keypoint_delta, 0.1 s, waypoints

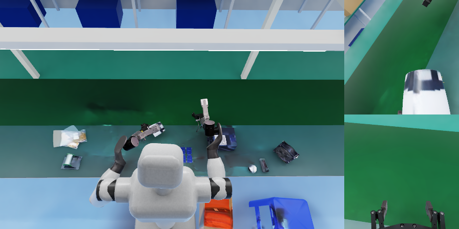R 208 1196 767, -10 59 80, 99 -1 13, 71. L -132 1217 671, 36 56 75, 51 55 -66, 5. Camera 1322, 1 85 53, 100 -2 0

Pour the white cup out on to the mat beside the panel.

L500512477504483512502494502
